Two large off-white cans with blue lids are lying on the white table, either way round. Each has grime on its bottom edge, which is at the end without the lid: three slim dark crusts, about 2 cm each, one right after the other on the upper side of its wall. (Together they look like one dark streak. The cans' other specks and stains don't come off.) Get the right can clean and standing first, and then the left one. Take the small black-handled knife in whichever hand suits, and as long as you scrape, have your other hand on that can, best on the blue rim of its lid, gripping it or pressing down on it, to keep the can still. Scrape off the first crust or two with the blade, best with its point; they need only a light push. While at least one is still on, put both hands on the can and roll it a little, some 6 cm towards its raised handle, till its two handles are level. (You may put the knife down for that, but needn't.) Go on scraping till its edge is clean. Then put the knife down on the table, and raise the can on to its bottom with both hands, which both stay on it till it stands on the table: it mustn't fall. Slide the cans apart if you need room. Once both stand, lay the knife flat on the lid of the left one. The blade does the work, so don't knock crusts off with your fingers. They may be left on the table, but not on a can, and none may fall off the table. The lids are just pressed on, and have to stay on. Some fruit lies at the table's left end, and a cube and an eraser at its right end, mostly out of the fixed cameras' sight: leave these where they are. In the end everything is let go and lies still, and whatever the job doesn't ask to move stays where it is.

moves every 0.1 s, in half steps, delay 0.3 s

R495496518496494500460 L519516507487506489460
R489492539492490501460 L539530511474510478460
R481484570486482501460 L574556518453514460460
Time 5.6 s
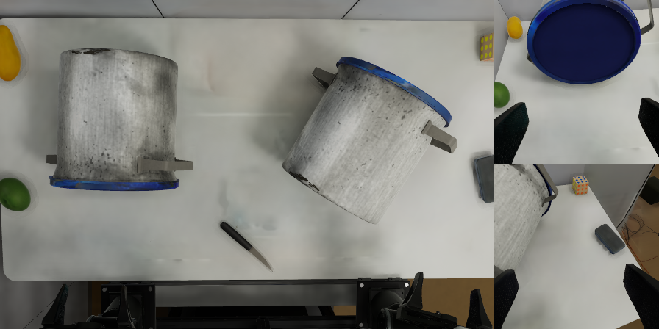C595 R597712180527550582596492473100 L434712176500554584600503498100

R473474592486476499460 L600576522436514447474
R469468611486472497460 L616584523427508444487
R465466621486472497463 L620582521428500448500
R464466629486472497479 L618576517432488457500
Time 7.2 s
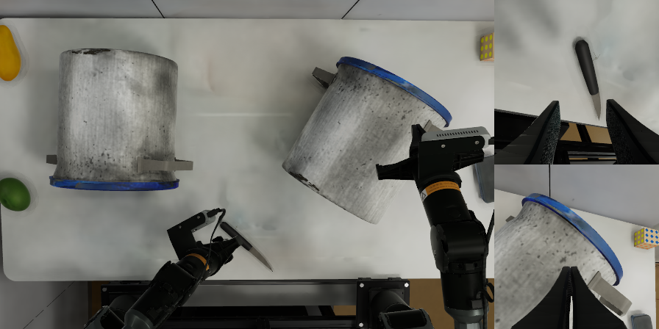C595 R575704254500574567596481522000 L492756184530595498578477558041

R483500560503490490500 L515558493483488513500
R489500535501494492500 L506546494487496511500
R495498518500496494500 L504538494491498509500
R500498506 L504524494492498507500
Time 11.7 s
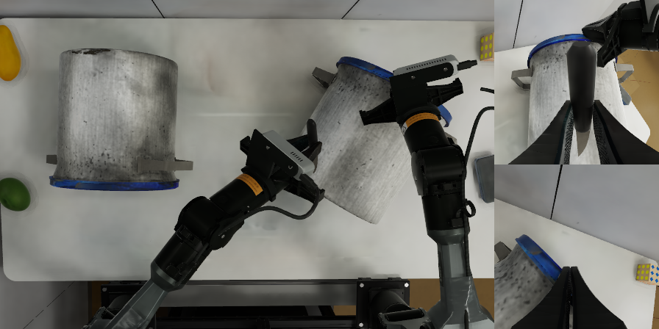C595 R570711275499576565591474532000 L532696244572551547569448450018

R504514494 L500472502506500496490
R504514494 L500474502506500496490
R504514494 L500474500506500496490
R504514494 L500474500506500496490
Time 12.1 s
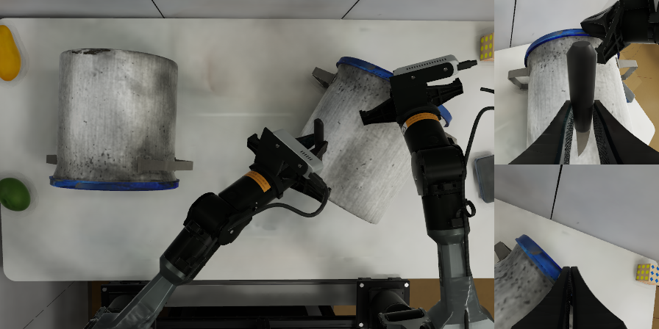C595 R570711275499576565591474532000 L534698244572552546569449449018

R504514494 L498476500506500496490
R504514494 L498478500
R504514494 L498482500
R504514494 L498486500
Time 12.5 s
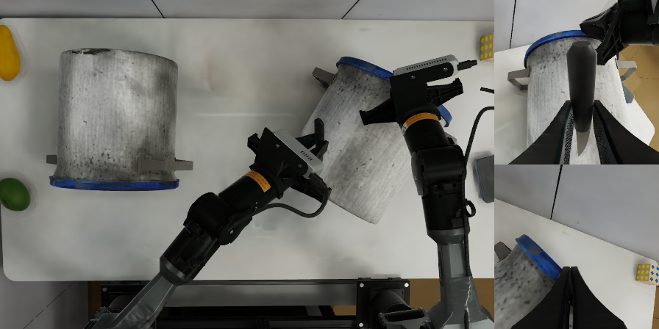C595 R570711275499576565591474532000 L534698244572552546569449448018

R504514494 L498490500
R504514494 L498496500
R504514494
R504514494
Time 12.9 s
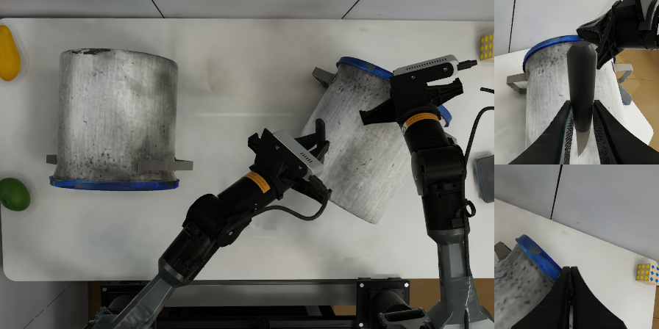C595 R570711275499576565591474532000 L534696244573550547568449447018

R504514494
R504514494
R504514494 L506514496496502502490
R504514494 L515526491494504504490
R504514494 L517532487494504504490
R504514494 L519538482492506507490
R504514494 L508538479492504507490
R504514494 L500538476491504507490
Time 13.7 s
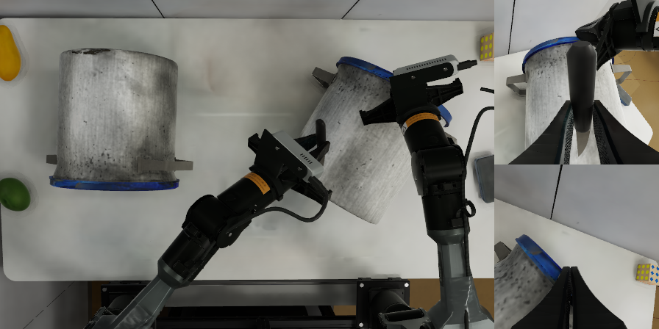C595 R570711275499576565591474532000 L535695244573550547568449447018

R504514494 L494534470491502507490
R504514494 L489528465492504507490
R504514494 L489528461492504507490
R504514494 L489528459492504507490
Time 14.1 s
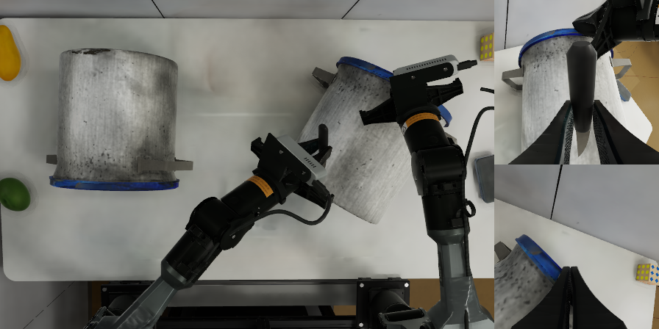C595 R570711275499576565591474532000 L535697241573551545568449447018

R504514494 L491526461492504507490
R504514494 L493526460492506507490
R504514494 L489516465494504504490
R504514494 L484504471
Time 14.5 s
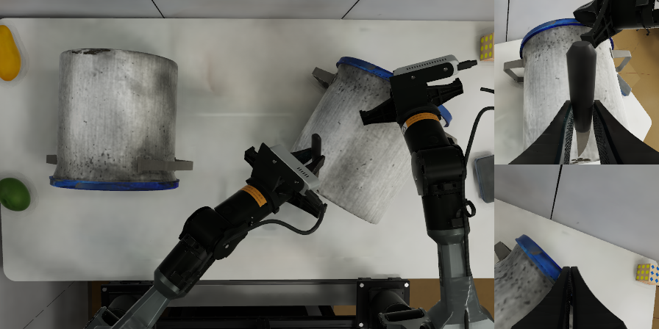C595 R570711275499576565591474532000 L533698237573553544568450447018

R504514494 L478490482504504506490
R504514494 L475486492513506509490
R504514494 L478512502528518530490
R504514494 L485540507542528549490
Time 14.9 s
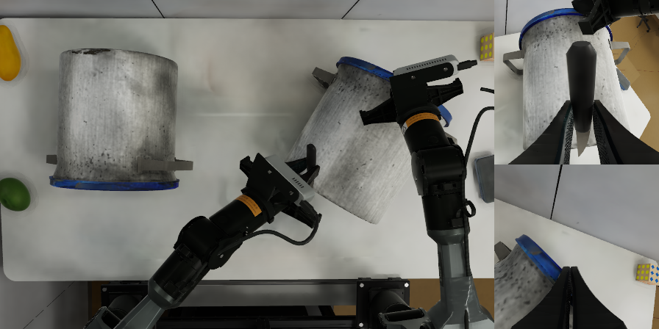C595 R570711275499576565591474532000 L531698233573553543568450447018

R504514494 L489564511551538562490
R504514494 L493576515553544568490
R504514494 L501588512550548572490
R504514494 L503594510548550572490
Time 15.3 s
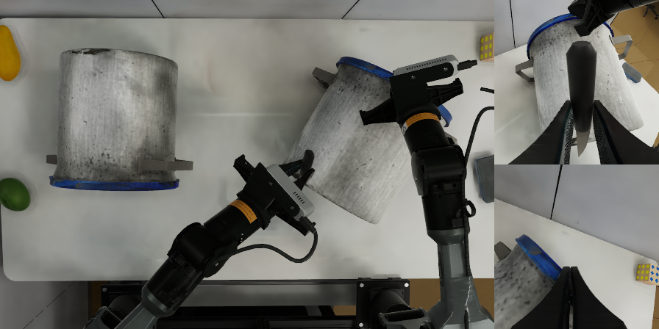C595 R570711275499576565591474532000 L528697233570555546568470434018

R504514494 L502592506544550571490
R504514494 L502588504539550567490
R504514494 L504578500533544560490
R504514494 L506570498528540552490
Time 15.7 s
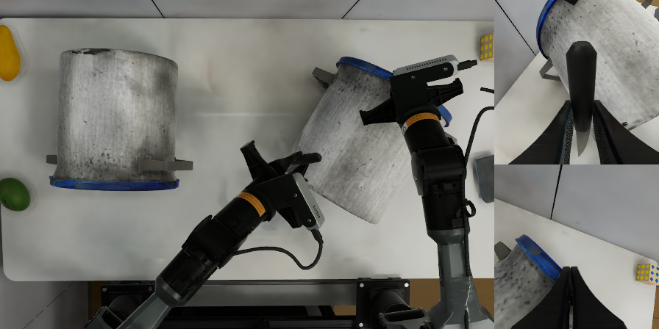C595 R570711275499576565591474532000 L527708236560565548551515415018

R504514494 L510560495517530539490
R504514494 L513552493510522529490
R504514494 L513544491501514518490
R504514494 L515540489497508512490
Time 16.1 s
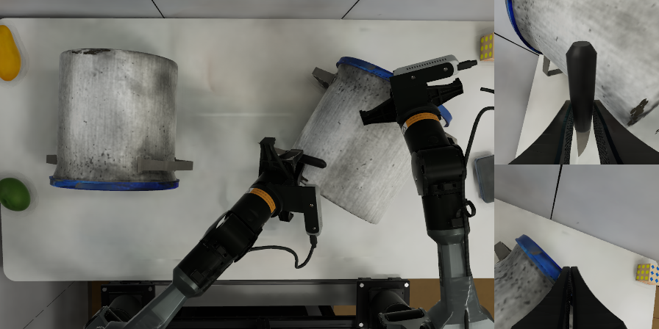C595 R570711275499576565591474532000 L528718236551572548521543412018

R504514494 L515538489495506510490
R504514494 L515536489495504508490
R504514494 L509532489495504508490
R504514494 L504526494494502506490
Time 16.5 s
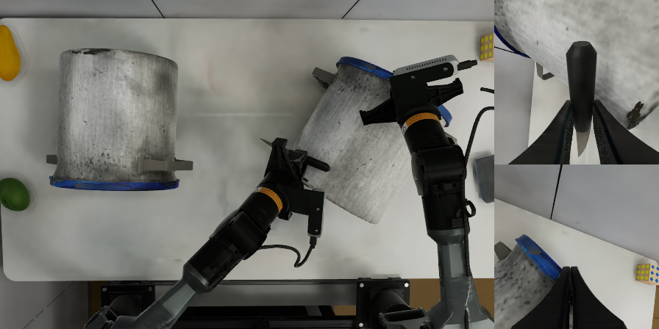C595 R570711275499576565591474532000 L530722235549574547511548413018

R504514494 L500522496496502506490
R504514494 L500522496496500506490
R504514494 L500522494496500506490
R504514494 L500522494494500506490
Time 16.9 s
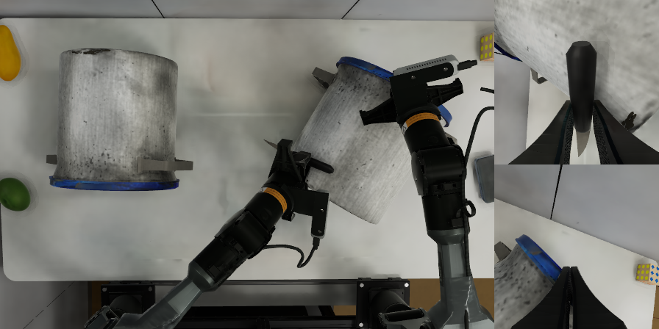C595 R570711275499576565591474532000 L532723235549575545509548412018

R504514494 L500520494494500504490
R504514494 L500520494496500504490
R504514494 L500518494
R504514494 L500518494
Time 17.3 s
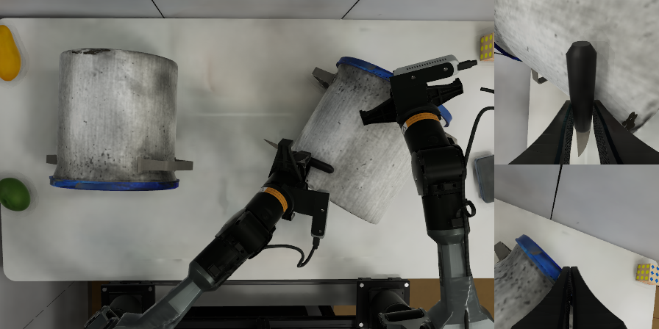C595 R570711275499576565591474532000 L532723235548575545508548413018

R504514494 L500516494
R504514494 L500516494
R513512487494504500500 L507512489496502504490
R523512482494506500500 L517506485497504508490
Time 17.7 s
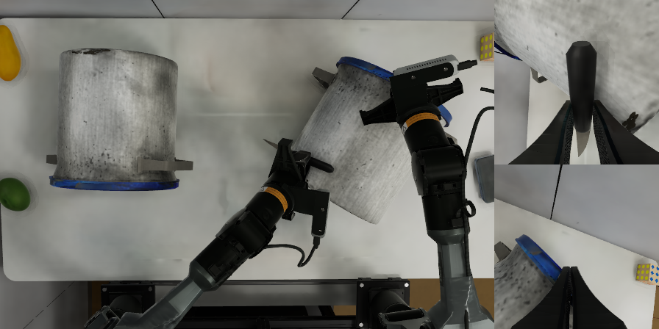C595 R570711275499576565591474532000 L531724235548575545509548412018

R534512475494508498500 L527500480497506510490
R540512471494510498500 L532498475499506512490
R544512468494510498500 L536498471499506514490
R547512466492512499500 L538498471499506514490
R549514464492512499500 L540498469499504516490
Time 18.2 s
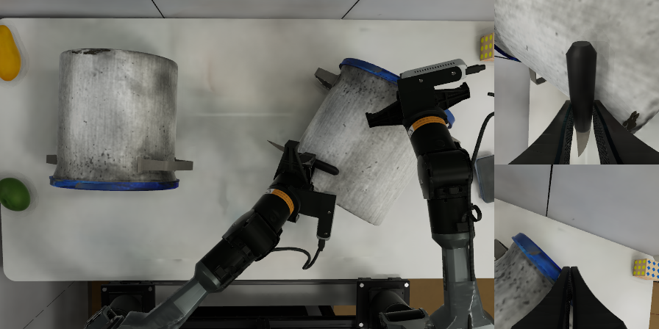C595 R574711273501576565592474529000 L534722234547576545506548412018

R549514462492512499500 L538498471501504516490
R549514460492512501500 L536498471501502518490
R547516458492512501500 L536500471503500518490
R545518458492512501500 L534502471503498516490
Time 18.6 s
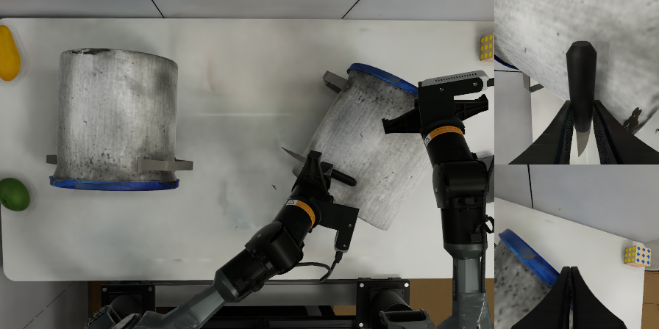C595 R582711269506577564594473523000 L542719229544578545500550413018

R541518461490512501500 L532502471503496516490
R535518463490512501500 L526504476503496516490
R533518465492510501500 L524504478503494514490
R528516468492508501500 L521506480503494512490
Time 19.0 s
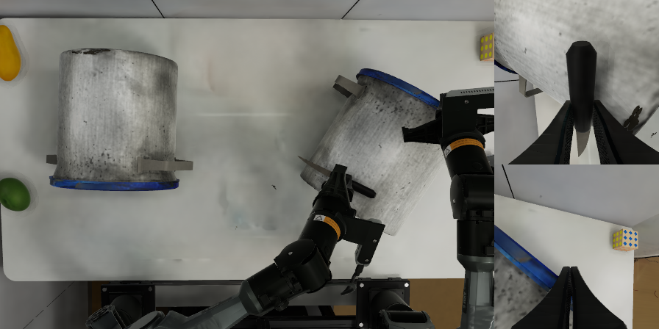C595 R592711264511577563595473516000 L550717225540579547495553415018

R524516470492508503500 L517508483503494510490
R508514477492504503500 L505510490501494508490
R497512484494502502500 L496512498498496506490
R489510487494498502500 L480484506498494500490
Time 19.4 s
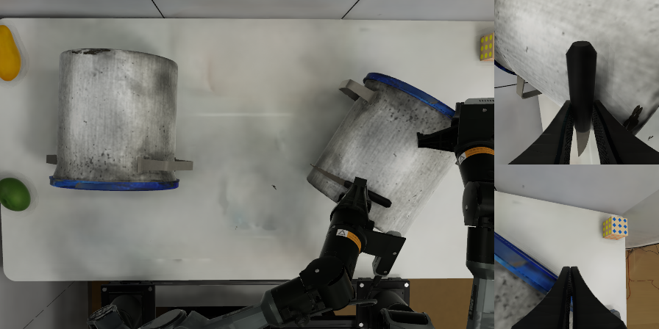C595 R600712260516578561596473510000 L556715221536578551494556417018

R487510489494498502500 L471456508500494496490
R487510489494498500500 L465426517490480471490
R487510489494498502500 L462396525480468445490
R487510489494498502500 L474370532472456422490
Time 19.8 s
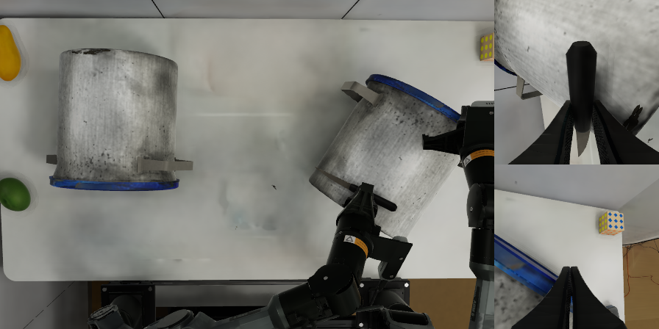C595 R602712259517578560596473508000 L558715220535578552494557418018

R485510489494498502500 L485354537471452410490
R487510489494498502500 L495356535467452408490
R487510489494498502500 L498364530465454408490
R487510489494498502500 L502374528461456409490
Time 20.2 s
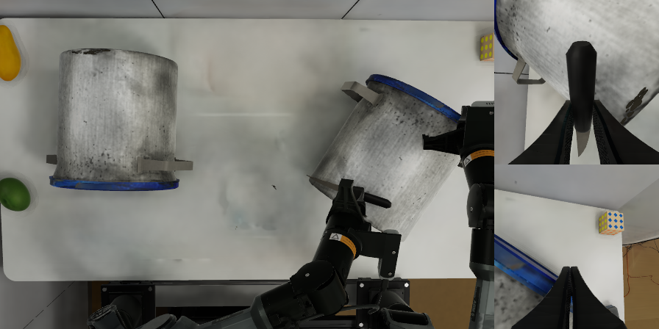C595 R602712259517578560596473508000 L553708220542577548518544412018

R487510489494498502500 L502378526459456409490
R487510489494498502500 L506394526461462417490
R487510489494498502500 L508408525464466423490
R485510489494498502500 L508436523475476442490
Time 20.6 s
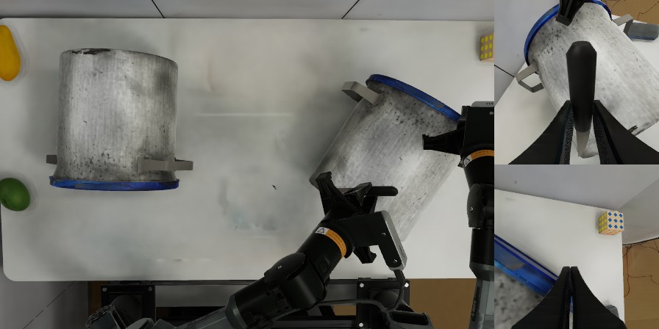C595 R602712259517578560596473508000 L555696223560566545553509416018

R485510489494498502500 L508458521483482457490
R485510489494498502500 L504468520494488472490
R485510489494498502500 L502472520499492482490
R485510489494498502500 L497472518503494488490
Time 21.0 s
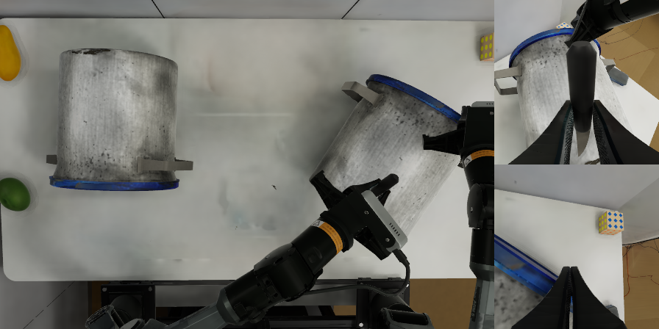C595 R602712259517578560596473508000 L559692225572555543564472428018

R485510489494498502500 L493472519505496492490
R485510489494498502500 L493472517505496492490
R485510489494498502500 L491472517505496492490
R485510489494498502500 L491472517505496492490
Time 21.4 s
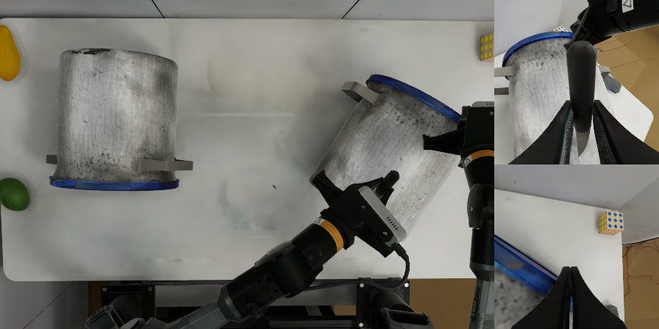C595 R602712259517578560596473508000 L560692226573552543565466432018

R485510489494498502500 L491472517506496494490
R485508491494498502500 L491474515504498494490
R485510491494498502500 L493474513504498496490
R485510489494498502500 L495476508504498496490
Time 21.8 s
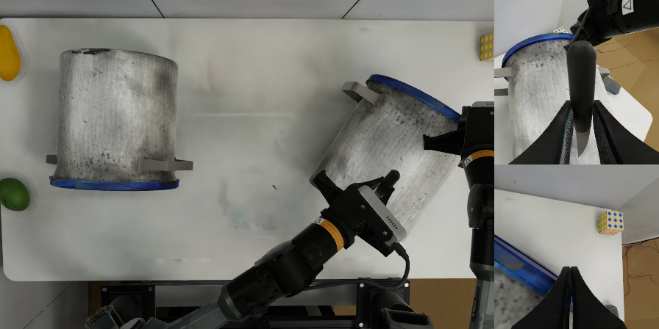C595 R602712259517578560596473508000 L560692226574551544564465432018

R485510489494498502500 L498478502504500496490
R485510489494498502500 L498484500
R485510491494498502500 L500486500
R485508491494498502500 L500488498
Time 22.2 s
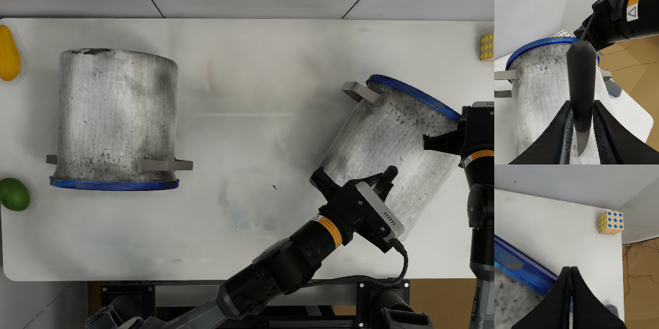C595 R602712259517578560596473508000 L560691228574551545565465433018

R485508489494498502500 L498488498
R485510489494498502500 L498492498
R485510489494498502500 L500494498
R485510489494498502500
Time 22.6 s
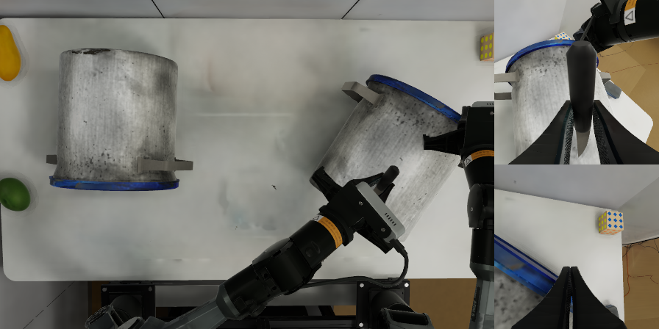C595 R602712259517578560596473508000 L560691228574550545565465432018

R485510491494498502500
R485508491494498502500
R485508489494498502500
R485510489494498502500 L508514493498502502490
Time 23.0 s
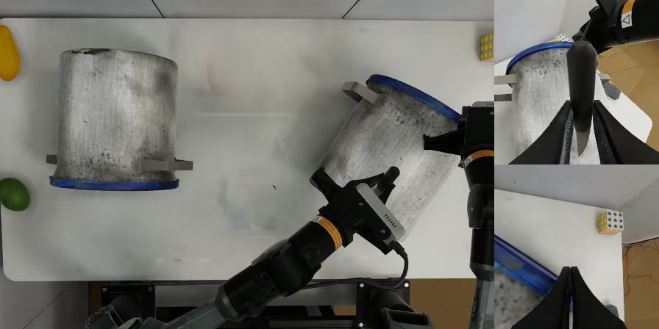C595 R602712259517578560596473508000 L560690228574549545564465432018

R485510491494498502500 L517526487496504504490
R485510491494498502500 L515534487496504506490
R485508489494498502500 L515540485497504508490
R485508489494498502500 L508540477495504508490
R485510491494498502500 L502538474495504508490
R485510491494498502500 L495536468495504508490
R485510489494498502500 L491524465497504508490
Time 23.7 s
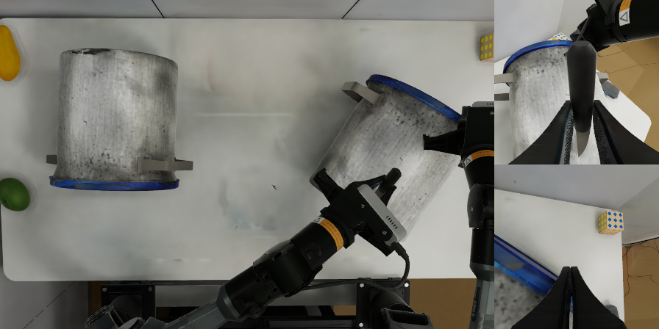C595 R602712259517578560596473508000 L560690226575550544564465432018

R485508489494498502500 L491526461495506508490
R485508491 L489526461497506508490
R485510491 L489524463497506508490
R485510491 L489526463495506508490
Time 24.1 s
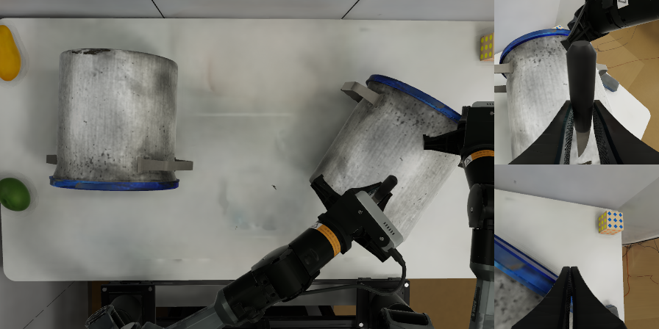C595 R602712259517578560596473508000 L559693223574552542564465431018

R485508491 L489514467496504506490
R485508491 L486500471498504504490
R485508491 L489484487502500500490
R485508491 L494474502504498496490
